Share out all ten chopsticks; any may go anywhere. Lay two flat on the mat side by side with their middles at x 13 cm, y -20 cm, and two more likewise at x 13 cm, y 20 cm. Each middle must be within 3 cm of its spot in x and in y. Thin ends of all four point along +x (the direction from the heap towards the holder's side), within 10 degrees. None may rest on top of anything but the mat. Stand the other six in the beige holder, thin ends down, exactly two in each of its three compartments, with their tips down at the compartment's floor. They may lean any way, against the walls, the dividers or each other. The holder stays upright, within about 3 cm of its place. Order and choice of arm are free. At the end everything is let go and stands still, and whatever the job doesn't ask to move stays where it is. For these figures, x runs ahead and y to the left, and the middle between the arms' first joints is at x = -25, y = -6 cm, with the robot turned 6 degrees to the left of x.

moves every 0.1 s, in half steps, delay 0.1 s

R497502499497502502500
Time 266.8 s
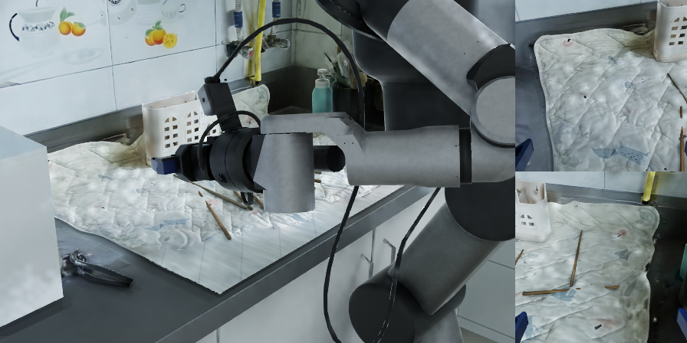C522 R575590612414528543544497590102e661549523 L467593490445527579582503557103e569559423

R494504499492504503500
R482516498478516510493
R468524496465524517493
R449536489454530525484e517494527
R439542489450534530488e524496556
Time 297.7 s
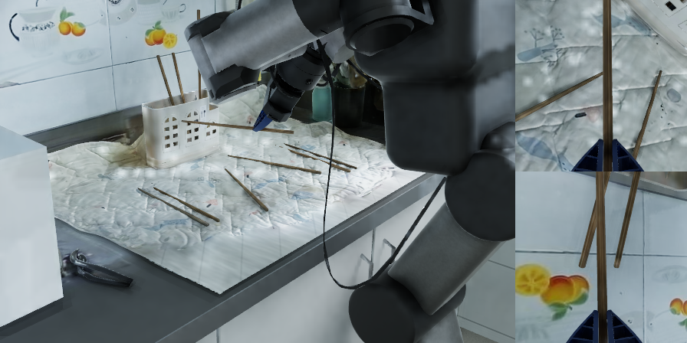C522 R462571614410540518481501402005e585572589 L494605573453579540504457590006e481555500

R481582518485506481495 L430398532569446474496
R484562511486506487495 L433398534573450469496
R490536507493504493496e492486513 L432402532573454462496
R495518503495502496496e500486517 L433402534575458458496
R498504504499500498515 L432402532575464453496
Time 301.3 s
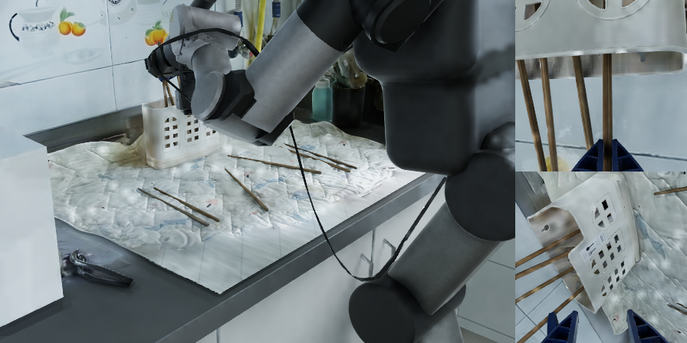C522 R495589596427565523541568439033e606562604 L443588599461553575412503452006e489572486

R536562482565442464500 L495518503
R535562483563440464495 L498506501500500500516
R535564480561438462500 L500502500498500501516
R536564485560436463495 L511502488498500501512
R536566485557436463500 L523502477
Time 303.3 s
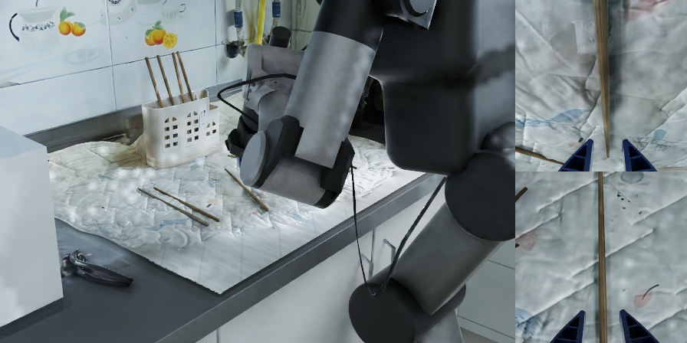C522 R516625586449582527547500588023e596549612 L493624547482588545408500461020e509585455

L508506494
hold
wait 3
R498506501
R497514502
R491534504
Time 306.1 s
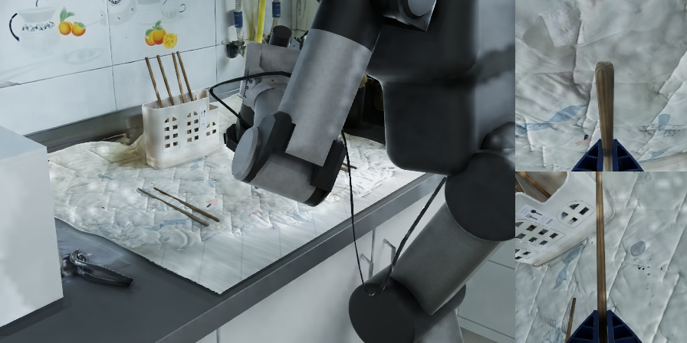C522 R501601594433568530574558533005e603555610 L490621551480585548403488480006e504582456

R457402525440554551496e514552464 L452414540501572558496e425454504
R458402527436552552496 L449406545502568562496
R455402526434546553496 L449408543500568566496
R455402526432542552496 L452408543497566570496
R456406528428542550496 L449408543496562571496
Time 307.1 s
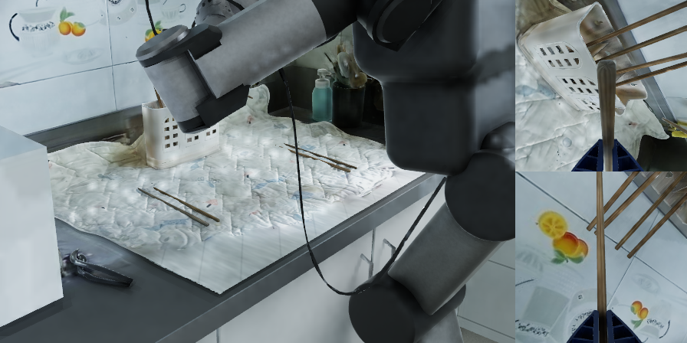C522 R478559608410534529489545411005e596576586 L466577572464555576509421561006e472552458

R479502515456514518496 L448414541486540585496
R488500508477508509496e498496508 L451430541484538586496
R494500502491504504496e511488529 L448444541483534587496
L453470537479528582496
L455486536479526578496e497490517
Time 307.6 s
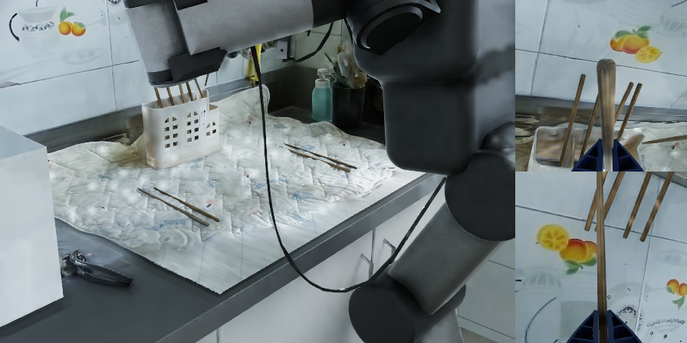C522 R475560611409531529476518405005e593578582 L453559583457535583578467554006e466538461

L468498527481520557496e497496514
Re506490520 L476502519486512539496
Re509490523 L488498511492506523496
L495500506496502508496
hold
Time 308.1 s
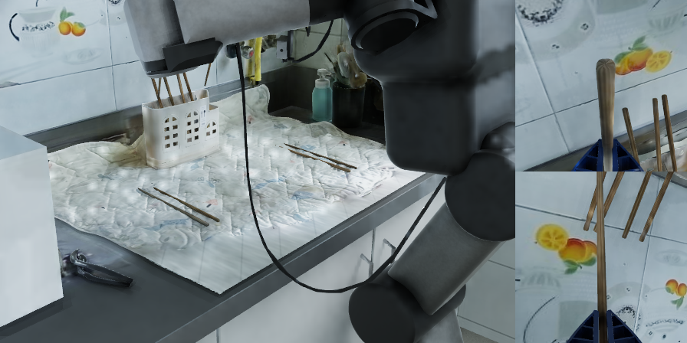C522 R474560610409531529476518405005e595577585 L447558588455528585589508544006e465535464

hold
hold
hold
hold
hold
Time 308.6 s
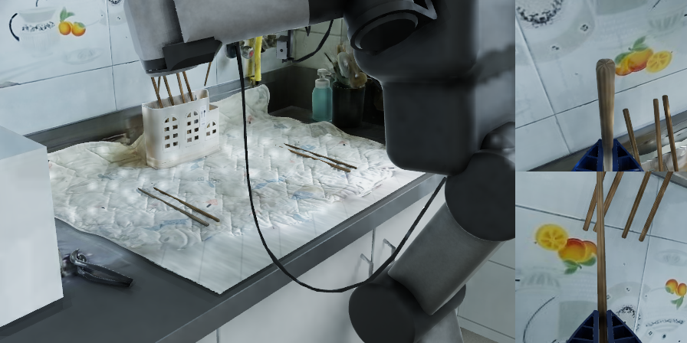C522 R474560610409531529476518405005e595577585 L447558588455528585589508544006e465535464

hold
R499502503499500498496 L500504500
R498506504 L498506501499500498496
R490528510492502491496 L492528506494498492496
R484546516484504484496 L488548511489498488496
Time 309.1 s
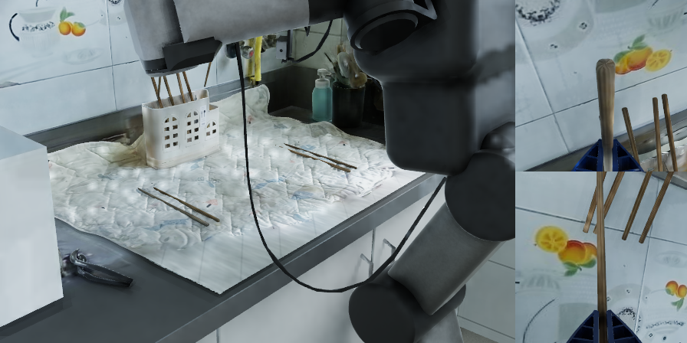C522 R474561611410533528476517404005e593576586 L446559588456530585589507544006e465535465

R474568525475506478496 L481572518484498484496
R467584530472510473496 L476588522481496479496
R465594534469512470496 L473598524478494476496
R463590531469512470496e436456523 L474596525477494477496
R469572529477512474496e447456525 L478576520483494483496
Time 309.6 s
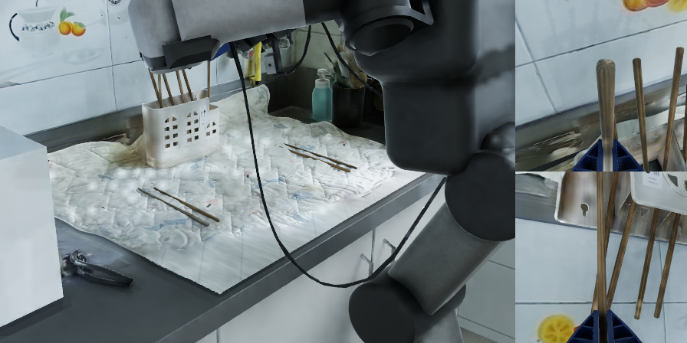C522 R467581617422557524471500404005e583572588 L441580593460551577588499547006e466537474

R477556523485508479496 L484556516488494486496e510514539
R486534512489504488496 L488534508492496491496
R493518505494502495496 L493516505497498495496
R497504499499502498516 L496502501500500500516
R499500498500500500516e505492514 L500500500500500500516
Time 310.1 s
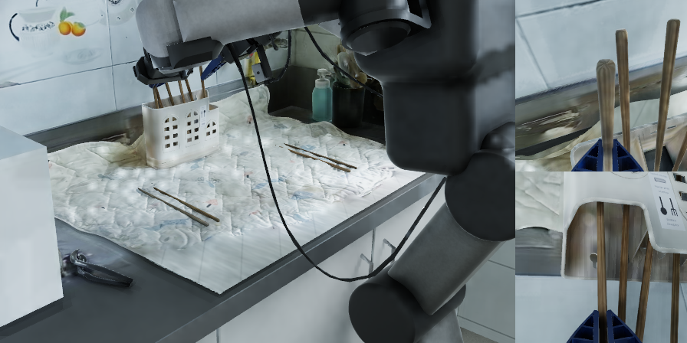C522 R463591622431569522465494407006e575565591 L438591596463560571587495550007e467538481

R511500485500500500512e516498513 L513500486500500500512
R523498477 L523500474
R541502454 L536502453
R559500445 L546500436
R572494445500498500508 L542492424498500501507
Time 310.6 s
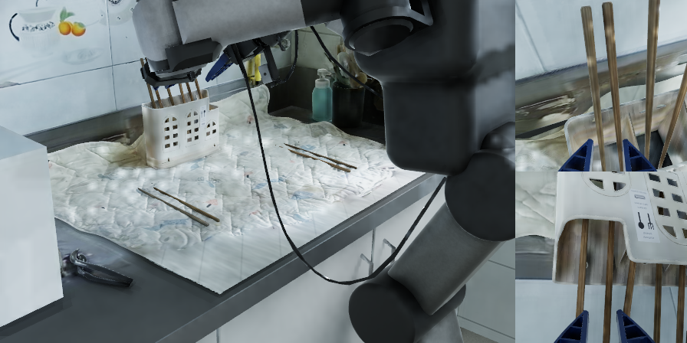C522 R469591616431569522464494407019e580567592 L444591590463560571587495549020e466538475

R577486454500498500508 L533484418498500501507
R577482464500500500516 L525478420500500500516
R572480467500500500513 L525480424500500500513e503486427
R548484479500500500509 L515486448500498500509e505494451
R528492488 L507492471
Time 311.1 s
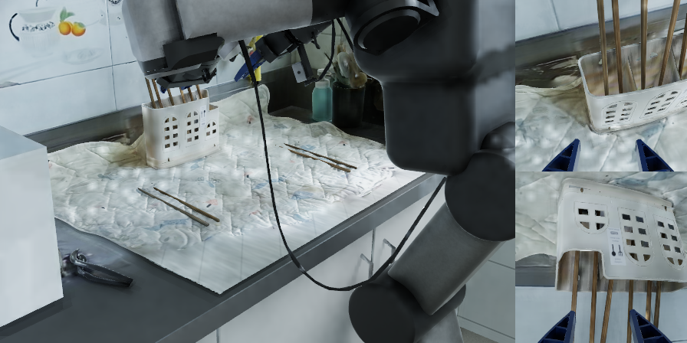C522 R486587605431569522465494407038e592573590 L453587571463560571587495549038e466535459

R512498496 L501496487
R506500498 L498498494
hold
hold
hold
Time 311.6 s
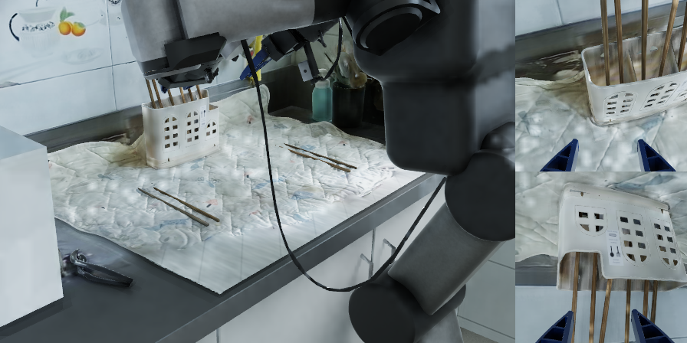C522 R488586605431569522465494407039e594574590 L453586569463561571587495549040e466534456

hold
hold
hold
hold
hold
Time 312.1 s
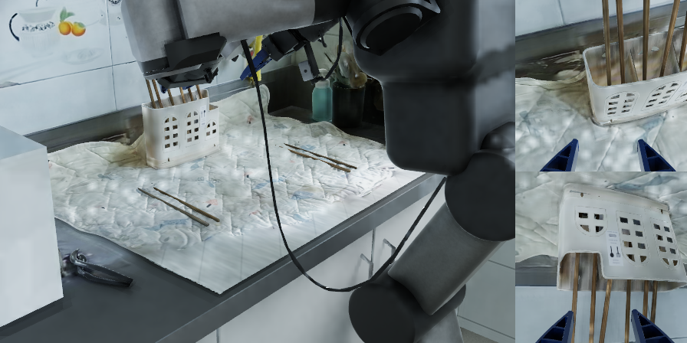C522 R489586604431569522465494407039e594574590 L453586569463560571587495550040e466534456

hold
hold
hold
hold
hold
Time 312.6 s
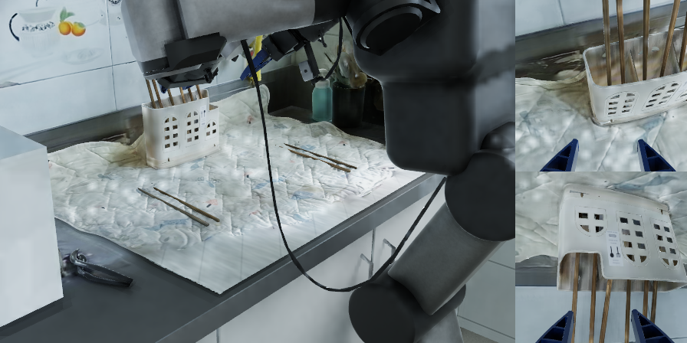C522 R489586604431569522465494407039e594574590 L453586569463560571587495550040e466534456

done
